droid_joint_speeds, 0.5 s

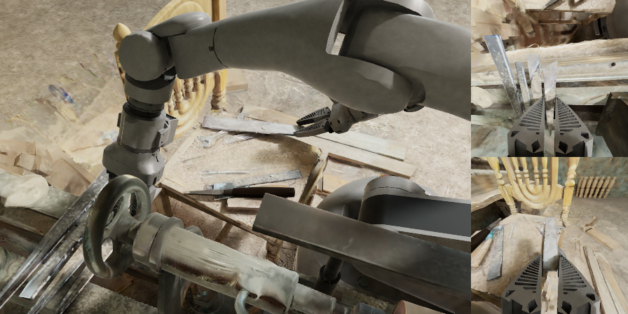R joints -88 -9 7 -128 9 -39 5, 435 -276 52, 78 5 -63, 7 -100 0, 40. L joints -69 13 152 -67 -41 26 -62, 653 315 300, 14 38 -92, -99 13 -10, 23. Camera 316 634 981, 22 -60 -77, -94 -34 0

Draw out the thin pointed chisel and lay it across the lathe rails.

[-0.03, 0.01, -0.01, 0.11, -0.01, 0.19, 0.01, 1.00, -0.02, -0.03, 0.06, 0.00, -0.07, -0.02, 0.03, 1.00]
